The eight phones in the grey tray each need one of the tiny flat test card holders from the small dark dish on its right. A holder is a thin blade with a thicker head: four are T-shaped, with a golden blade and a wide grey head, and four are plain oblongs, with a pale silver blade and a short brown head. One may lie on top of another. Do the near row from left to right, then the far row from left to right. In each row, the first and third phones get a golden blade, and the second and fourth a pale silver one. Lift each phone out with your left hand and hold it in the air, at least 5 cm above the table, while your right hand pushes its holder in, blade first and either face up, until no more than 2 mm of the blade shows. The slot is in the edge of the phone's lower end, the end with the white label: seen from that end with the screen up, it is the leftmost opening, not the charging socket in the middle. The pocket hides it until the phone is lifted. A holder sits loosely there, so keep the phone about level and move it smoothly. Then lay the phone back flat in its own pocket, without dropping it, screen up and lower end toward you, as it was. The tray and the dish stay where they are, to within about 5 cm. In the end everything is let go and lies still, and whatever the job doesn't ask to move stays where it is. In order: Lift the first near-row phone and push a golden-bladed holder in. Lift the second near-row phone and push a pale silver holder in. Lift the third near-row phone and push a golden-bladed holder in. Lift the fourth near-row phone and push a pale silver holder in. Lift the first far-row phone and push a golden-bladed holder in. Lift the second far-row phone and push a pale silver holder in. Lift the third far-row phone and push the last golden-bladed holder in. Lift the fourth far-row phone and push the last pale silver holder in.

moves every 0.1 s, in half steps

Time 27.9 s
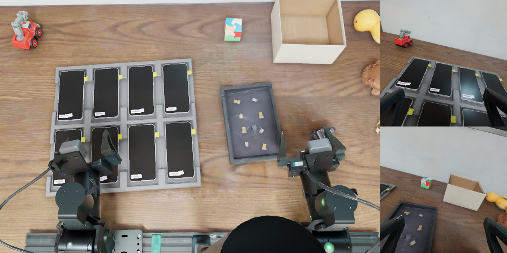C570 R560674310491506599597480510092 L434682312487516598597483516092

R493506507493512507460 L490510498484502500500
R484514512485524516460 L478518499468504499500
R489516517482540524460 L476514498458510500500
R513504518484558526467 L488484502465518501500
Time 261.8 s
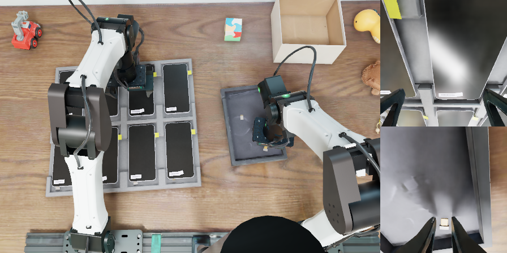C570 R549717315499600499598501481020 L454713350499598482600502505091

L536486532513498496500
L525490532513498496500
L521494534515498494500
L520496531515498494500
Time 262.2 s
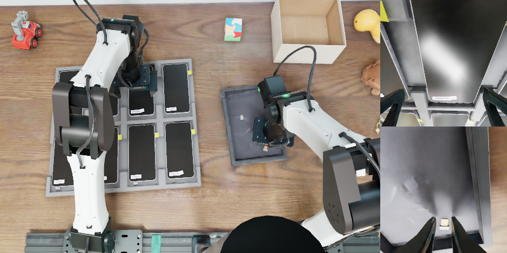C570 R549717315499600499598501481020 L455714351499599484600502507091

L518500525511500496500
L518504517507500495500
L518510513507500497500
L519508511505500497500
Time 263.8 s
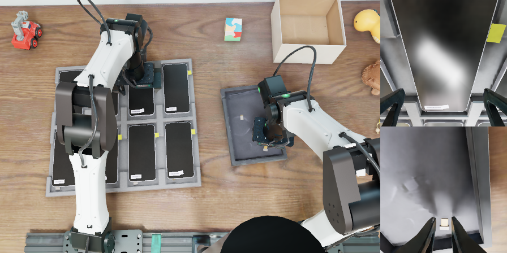C570 R548717315499600499598501481020 L458715354501599488600500506091

hold
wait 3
L498506498
L499512496
L499512492
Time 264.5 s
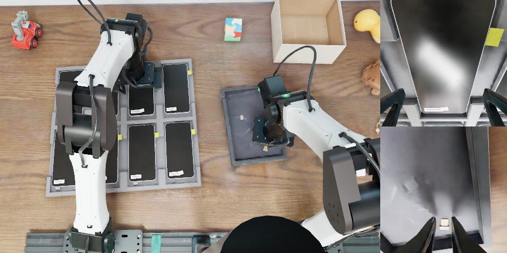C570 R548717315499600499598501481020 L458715354501599489600500506091

R500504500 L498516488
R502508500 L498522484
R502508500 L497522481
R502508498 L497526479494500501500
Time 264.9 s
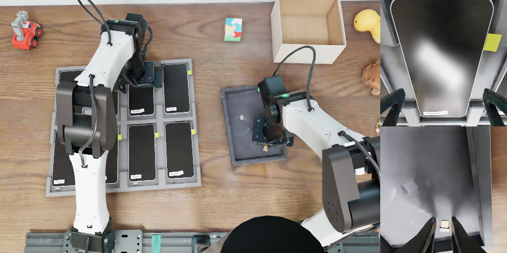C570 R548718315499600499598500481020 L458716355501600491600499506091

R502510498 L499528482494500501500
R503510496 L499526480492500501500
R503508492 L497520479492500501500
R503506492 L497520479492500501500
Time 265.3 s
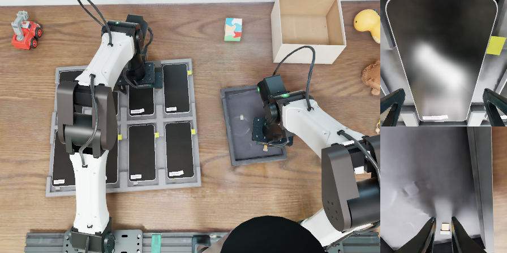C570 R548718316499600500598501481020 L458718356501600491600499506091

R503506492 L499516480494500501500
R503506492 L499516480494500501500
R503506492 L497516479492500501500
R503506490 L498510484
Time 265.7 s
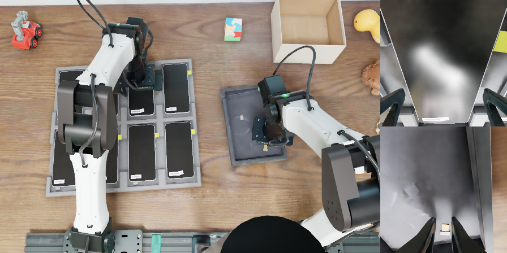C570 R548718316499600500598501481020 L458719354501599489600500506091

R502506490 L500506490
R502506490 L501504492
R501504494
hold
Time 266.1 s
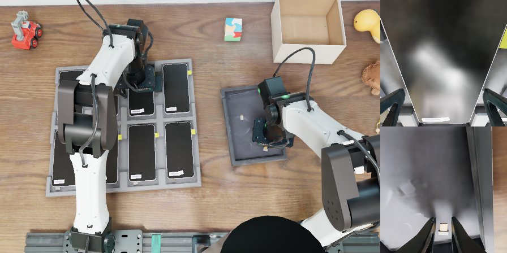C570 R549719315499600499598501481020 L458720353501599488600500506091

hold
hold
R500500500500500500480
R500500500500500500480
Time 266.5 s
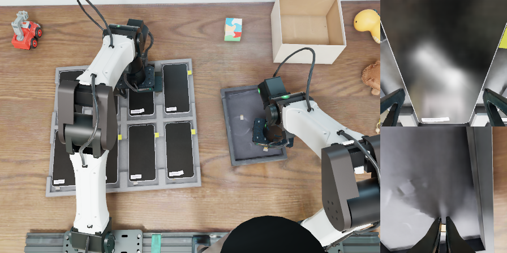C570 R549719315499600499598500481007 L458720353501599488600500506091

R500500500500500500494
R500500500500500500494
R500500500500500500494
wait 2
R500488500
R500476500
R498472516
R497468536
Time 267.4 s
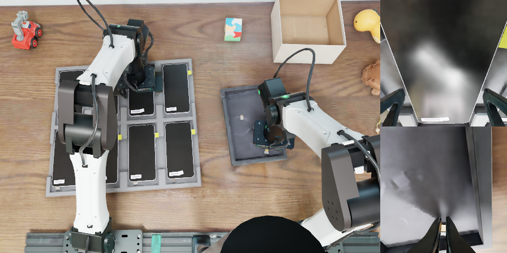C570 R549718314500600496598499481008 L458720353501599488600500506091

R494464552508502501494
R495474544506502501494
R495490530
R496498526
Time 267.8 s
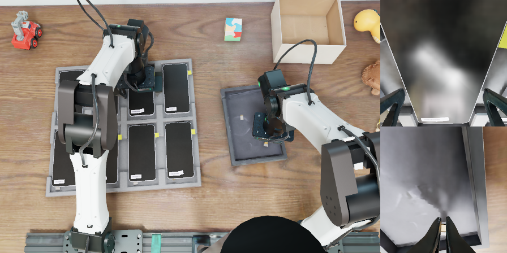C570 R549716318500600497598500481008 L458720353501599488600500506091

R498502526
R498500526506504501494
R496500528508504501493
R496502524506502501493
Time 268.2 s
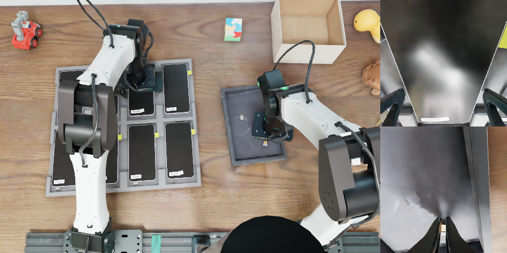C570 R549718319500600498598500480008 L458720353501599488600500506091

R497502518
R498498514
R498494514
R498494514
R498494514
R498494514
R498494514
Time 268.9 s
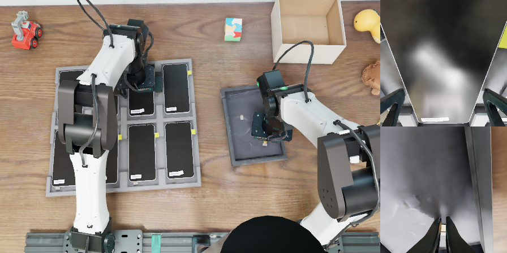C570 R549719319500600498598500480008 L458720353501599488600500506091

R498494514
R498494512
R499496508
R499498504
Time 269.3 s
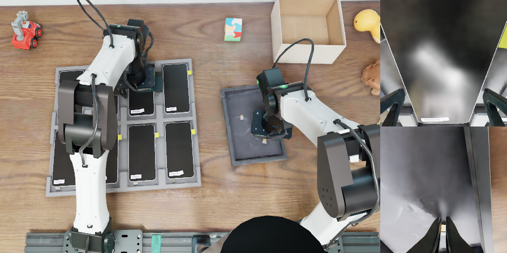C570 R548718321500600499598500480008 L458720353501599488600500506091

hold
hold
hold
R500500500500500500514
R500500500500500500513
